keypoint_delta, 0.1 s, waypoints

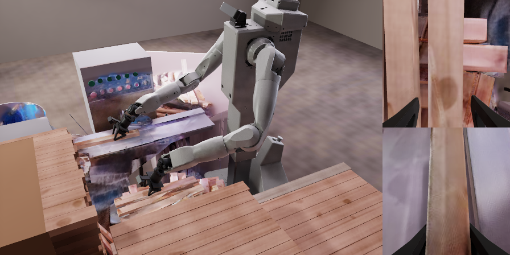R -467 1218 1679, -62 75 -25, -38 0 93, 40. L -231 1291 1301, -49 87 2, -42 -26 87, 55. Base. Head 3 58. Camera 1240, 0 56 83, 100 0 0

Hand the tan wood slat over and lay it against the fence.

R486498491485498533515498458 L499503504501500507503502499 B500500499 E499500
